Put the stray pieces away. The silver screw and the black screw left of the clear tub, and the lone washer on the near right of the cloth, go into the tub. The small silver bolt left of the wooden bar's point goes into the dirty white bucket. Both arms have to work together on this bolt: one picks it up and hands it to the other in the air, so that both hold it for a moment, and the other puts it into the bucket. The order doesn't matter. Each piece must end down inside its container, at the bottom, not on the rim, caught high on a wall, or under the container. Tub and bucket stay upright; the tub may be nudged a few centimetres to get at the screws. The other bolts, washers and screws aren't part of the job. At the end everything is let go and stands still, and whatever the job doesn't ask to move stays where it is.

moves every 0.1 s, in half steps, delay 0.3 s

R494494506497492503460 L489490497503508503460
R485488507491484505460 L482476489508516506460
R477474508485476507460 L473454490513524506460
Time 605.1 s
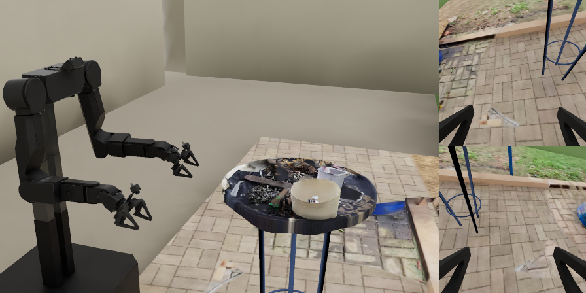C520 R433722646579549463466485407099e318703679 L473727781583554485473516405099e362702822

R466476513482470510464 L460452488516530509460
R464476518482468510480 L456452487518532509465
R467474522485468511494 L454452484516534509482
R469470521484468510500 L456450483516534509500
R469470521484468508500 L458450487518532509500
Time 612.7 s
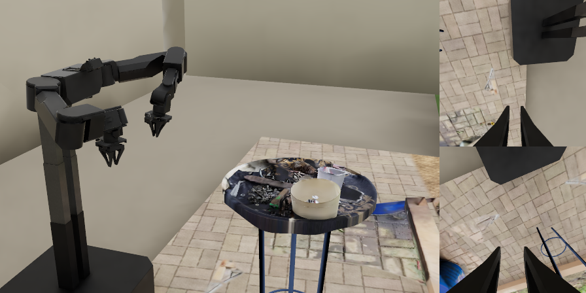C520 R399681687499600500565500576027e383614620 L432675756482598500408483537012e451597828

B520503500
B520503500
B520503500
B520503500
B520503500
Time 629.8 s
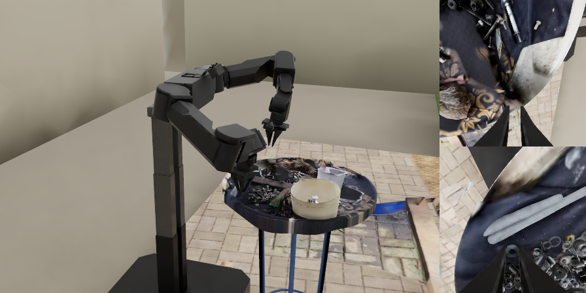C520 R521694658495600506569499572016e505619591 L553675726482598500409483537012e573597797

R546456499499522496500 L495500497
R557464500499526496500 L496500499
R562472509500536500500 L496500499
R554478503497522497500
R556480504499524496500
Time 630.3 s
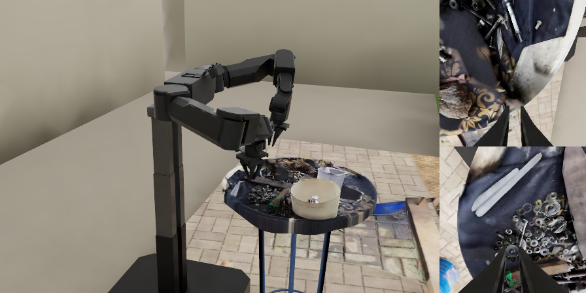C520 R529683658498600506580498560016e507604593 L554675726482598499408484537012e573596797

R563482511500534500500
R554484505497522497500
R559482505499524496500
R562482509500534500500
R554484505499524496500
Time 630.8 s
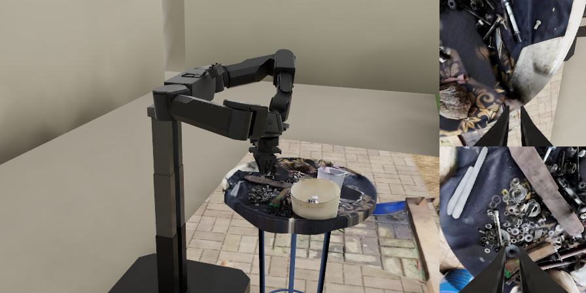C520 R542679661498600506593500536016e512599598 L553675726482598500409483537012e573596797

R558480508499524496500
R565480510500534500500
R558482508499522496500
R558480508501522496500
R565478510502534499500
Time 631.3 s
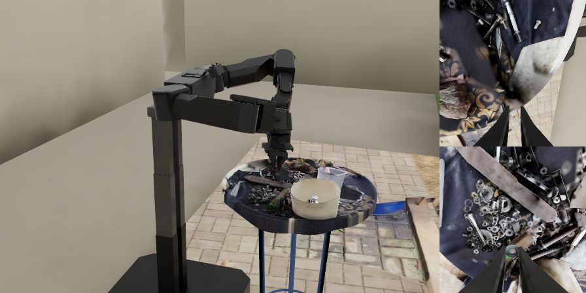C520 R552676663499600506599500516016e517596602 L553675726482598500408483537012e573595797

R555482507499524498500
R558480508499522496500e520498521
R566480509499534498500e521500525
R554486511501524497500
R556484515503522497500
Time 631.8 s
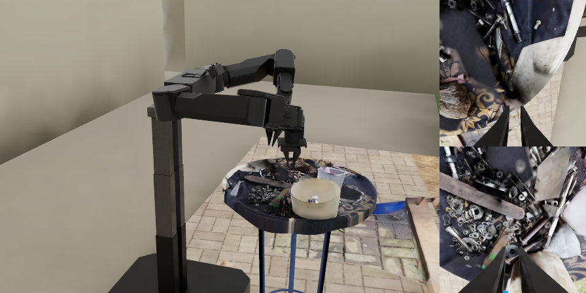C520 R565673666500600505600500493016e523593608 L553675726482598500408483537012e573595797

R568484513504532499500
R561484513503524497500
R560488516504524499500
R568492513504530501500
R566496514504526499500e527500542
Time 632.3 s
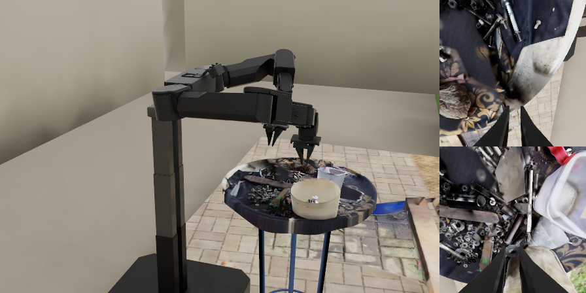C520 R580671667502600502595499468016e529593616 L553675726482598500408483537012e573595797

R563502517504526501500e530504545
R568504509500530500500
R565502506501528497500
R546534506503520501500
R536560507503516503500
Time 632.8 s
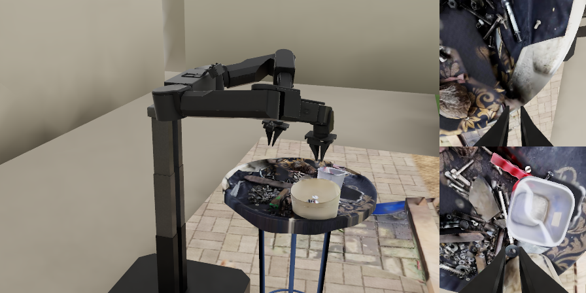C520 R594669671503600503585499448016e535594625 L553675726482598500408483537012e573595797

R528566508503514503500
R514570504503508501500
R508570497
R501566496
R498550501 L490504489506508504500
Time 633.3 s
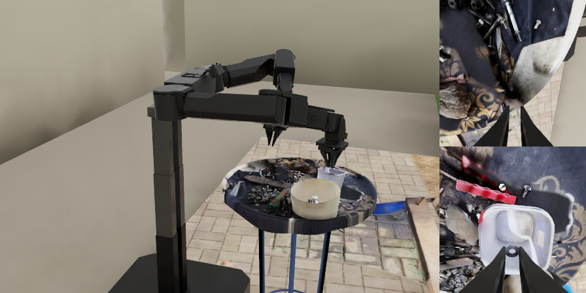C520 R604679673504600502578499437016e541601634 L553675726482598500408483537012e573595796

R499530504 L481510475509516508500
R503514501503502501514 L475518456511522509500
R500510500501502502509 L469522451515524514500
R500508500 L466526448516526516500
R499508504 L464532449516526516500
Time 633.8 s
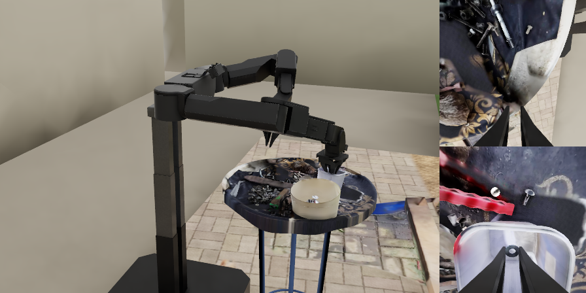C520 R605689672504600502577498436017e543607636 L550675723479598505412479543012e575595789

R499484503 L464532449516526516500
R498460501 L463530447515524514500e502518379
R499432503 L468534454515522512500e497516389
R501414504 L475532464513520508500
R506412500504500494500 L480530471511512509500
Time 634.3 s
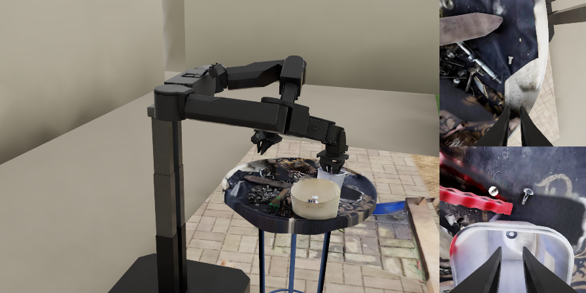C520 R605689672503600501577498436025e543607636 L541678711471593522428464559012e579598765

R505442496505502496500 L484524484507506508500
R499458498 L490528495e496514476
R498460501 L491528503e499512485
R502450499 L494528508504504499500
R504450499 L491522505
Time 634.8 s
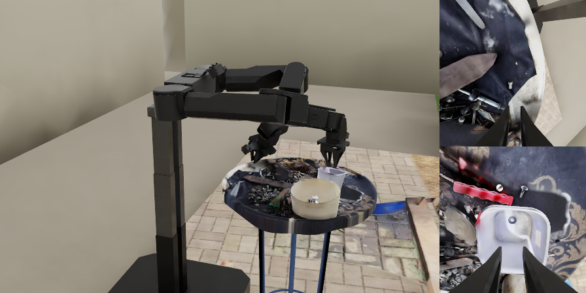C520 R605677672502600501577499436025e541599635 L534684703468588536442452566012e578601744

R501460497 L489524506
R499468498e492468501 L489524504
R500468500e492466503 L489522506
R501466491 L489520506501502504500
R498474501 L489520506
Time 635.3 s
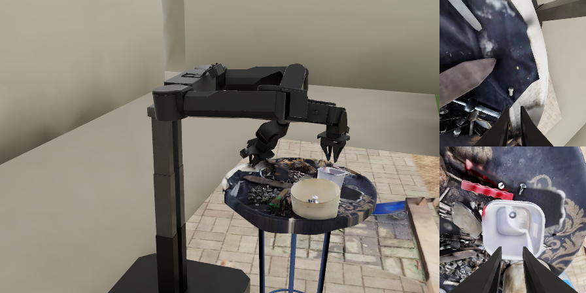C520 R605671672502600501576499436025e540596634 L533687704469587537443451566012e578602742

R496482501 L491518503
R499482503 L492514503
R499484503 L494512502
R501484502 L496510501
R499486503 L494510502
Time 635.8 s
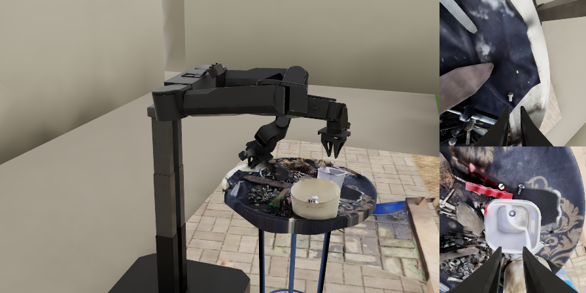C520 R605667672503600502576499435025e540592635 L532690704468587538444451566012e578605741

R499486503 L494510502
R500488500 L496508501
R499492498
R499496496
hold
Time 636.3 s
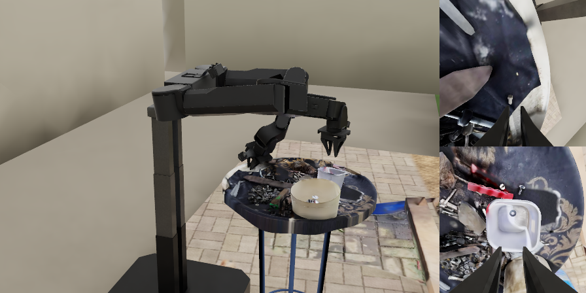C520 R605666673503600502576499435025e539591635 L531691705468587538444450566012e578606741

hold
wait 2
L504508505
L505516509
L504516511
L506510511
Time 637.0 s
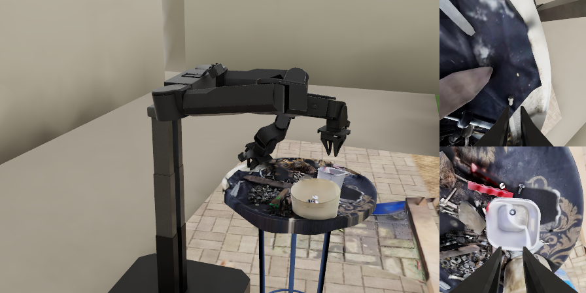C520 R604665672503600502576499435025e539591634 L531691705468587538444450566012e578607741

L505508509
L503510509
L500512513
L498510513e506522519
L500504513e504516520
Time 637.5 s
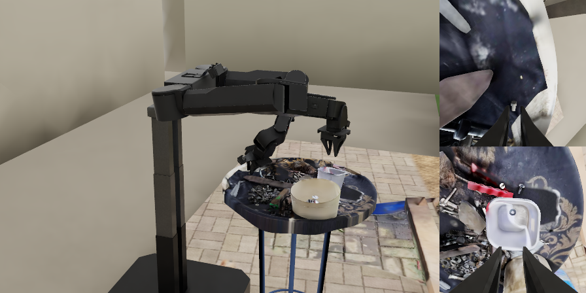C520 R604665672503600502576499435025e539591634 L531695706469587538445451567012e578609741

L498498507
L502494506
L502494506
L500494506
L500494506
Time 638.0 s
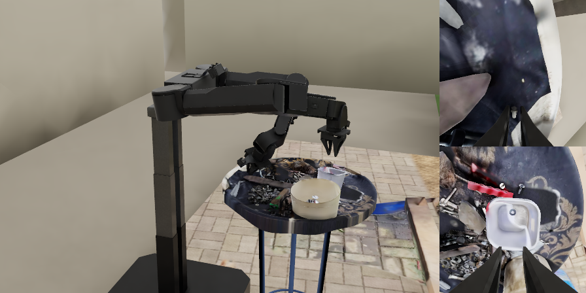C520 R604665672503600502576499435025e539591634 L531697707468587539444450566012e579612742

L499494504
L501496502
hold
hold
hold
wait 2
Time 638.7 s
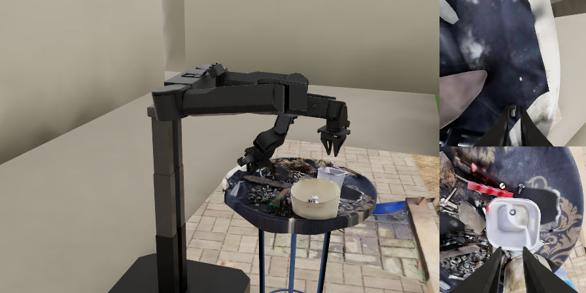C520 R604665672503600502576499435025e539591634 L531697708468587538444450566012e579612743

L502500499
L502502499
L502506499
L502510499
L500508500
L498506501
L498506501
L500506500
L500506500
L500506500
L499504498
L499504498
L499506498
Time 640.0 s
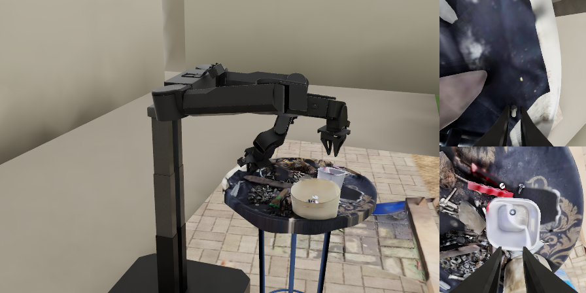C520 R604665672503600502576499435025e539591634 L531697708468587538444450567012e579613744

L499508498
L497508499500500500495
L499506498500500500495
L498506501503500501495
L496504501503500501495
L496504501503500501495
L498504501503500501495
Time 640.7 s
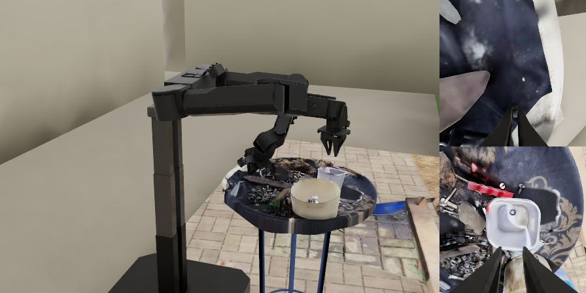C520 R604665672503600502576499435025e539591634 L531698707469587538444451567006e579613744

L498504501503500501495
L498504501502500499507
L499504503
L497504503
L496504501
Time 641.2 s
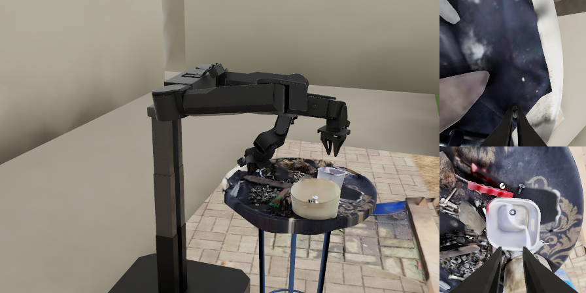C520 R604665672503600502576499435025e539591634 L531698707468587538445451567005e579613744

L496504501
L497504503
L499504503
L497504503
R486492496 L496498501
R472484492 L496492501
R461486490507496496494 L496482501495496504500
R454496490514494491494 L498472501485492507500
R436506486520494491489 L501462502477488508500
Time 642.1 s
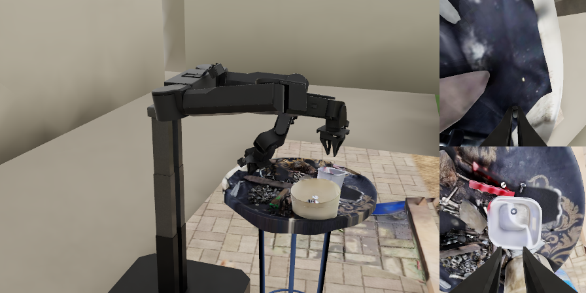C520 R604665672503600502576499435025e539591634 L531698707468587538445451567005e579613744

R426506487525492487491 L503458501471488508500
R445502493516492490500 L498466501480494504500e506502563
R444502496516492492500 L498468501480492504500e504510562
R441502499523490486500 L490470495472490511500
R442502496516492492500 L492478507482492508500
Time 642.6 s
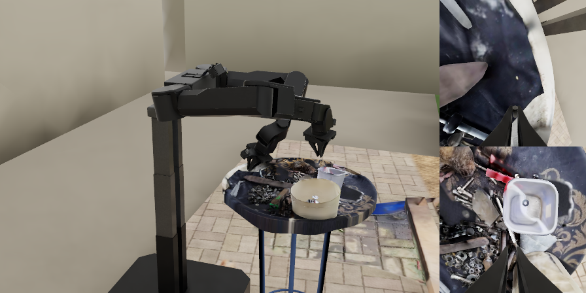C520 R590664667511598518577503437010e527589615 L531693707460589521440457568006e581613756

R442508484516496492500 L495480504481492506500
R437508496523492486500 L491476497473490509500
R441512501517492494500e452538451 L493480504482492508500
R440520491518496496500e444546447 L496480506481492506500
R434516503528494489500 L491474497472488510500
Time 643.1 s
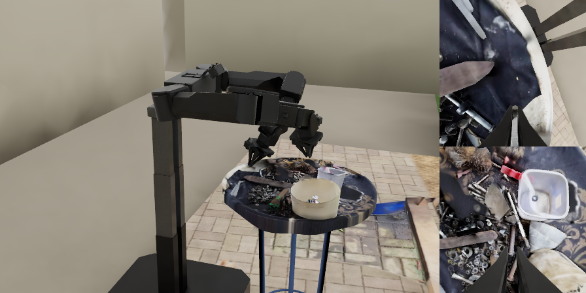C520 R579663665522591534580502441010e514591601 L530688706453588499436467570006e581615770

R441512507517492494500 L491480505482492508500
R446516497515496495500 L494484508483492506500
R443510513525492485500 L492476494473490507500
R419516517530490490500 L491472503470486512500
R420518506528494490500 L494474506470484510500
